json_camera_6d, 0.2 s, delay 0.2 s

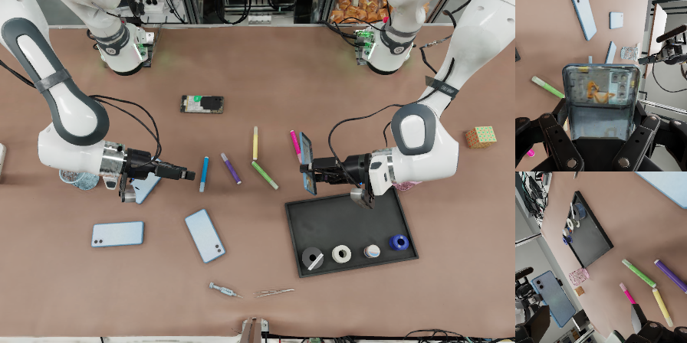R -186 5 867, 87 17 46, -45 -12 89, 85. L 136 5 860, -86 8 50, -50 -30 -81, 78. Camera 1063, -1 -34 -94
{"right": {"position": [-0.186, 0.005, 0.867], "rotation": [-0.207, 0.978, 0.033, -0.445, -0.124, 0.887], "gripper": 0.085}, "left": {"position": [0.136, 0.005, 0.860], "rotation": [-0.084, 0.951, -0.297, -0.502, -0.298, -0.812], "gripper": 0.078}}

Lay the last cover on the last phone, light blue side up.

{"right": {"position": [-0.121, -0.020, 0.848], "rotation": [-0.050, 0.987, -0.154, -0.239, 0.138, 0.961], "gripper": 0.085}, "left": {"position": [0.072, 0.000, 0.832], "rotation": [-0.105, 0.943, -0.317, -0.223, -0.333, -0.916], "gripper": 0.051}}
